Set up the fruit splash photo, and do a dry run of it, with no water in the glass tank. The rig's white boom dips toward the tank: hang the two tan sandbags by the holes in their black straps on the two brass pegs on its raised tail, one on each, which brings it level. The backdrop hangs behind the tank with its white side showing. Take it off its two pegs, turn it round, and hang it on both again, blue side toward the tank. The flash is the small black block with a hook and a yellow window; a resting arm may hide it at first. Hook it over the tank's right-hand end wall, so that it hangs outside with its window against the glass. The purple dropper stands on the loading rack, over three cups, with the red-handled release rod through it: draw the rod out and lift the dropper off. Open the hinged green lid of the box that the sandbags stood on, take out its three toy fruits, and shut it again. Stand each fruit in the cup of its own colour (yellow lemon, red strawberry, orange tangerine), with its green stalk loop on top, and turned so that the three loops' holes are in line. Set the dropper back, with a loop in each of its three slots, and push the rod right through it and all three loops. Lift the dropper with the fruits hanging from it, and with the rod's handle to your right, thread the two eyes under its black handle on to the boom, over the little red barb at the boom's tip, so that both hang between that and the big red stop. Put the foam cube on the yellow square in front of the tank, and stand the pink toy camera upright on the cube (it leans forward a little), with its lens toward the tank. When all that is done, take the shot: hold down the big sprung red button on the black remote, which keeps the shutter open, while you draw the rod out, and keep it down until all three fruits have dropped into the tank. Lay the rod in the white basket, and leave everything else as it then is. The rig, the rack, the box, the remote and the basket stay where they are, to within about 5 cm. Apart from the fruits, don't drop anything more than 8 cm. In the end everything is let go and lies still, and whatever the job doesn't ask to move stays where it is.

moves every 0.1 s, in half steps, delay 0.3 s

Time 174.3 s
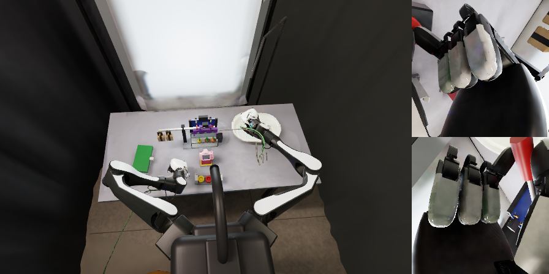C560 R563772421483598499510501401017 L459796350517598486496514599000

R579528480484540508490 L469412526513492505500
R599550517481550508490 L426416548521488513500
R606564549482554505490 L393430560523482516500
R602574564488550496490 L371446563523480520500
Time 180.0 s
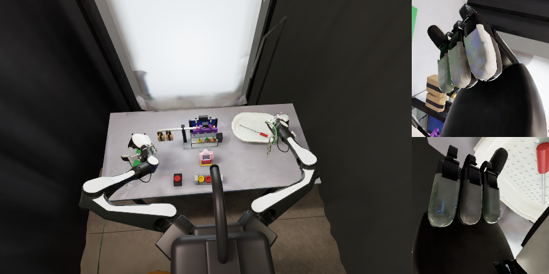C560 R609785419484598494456487411054 L406765377488598516473481594050

hold
hold
hold
hold
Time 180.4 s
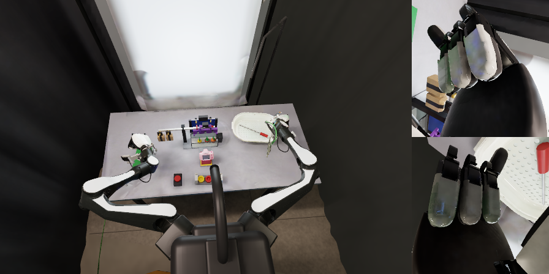C560 R609785419484598494456487411054 L406765377488598516473481594050

done
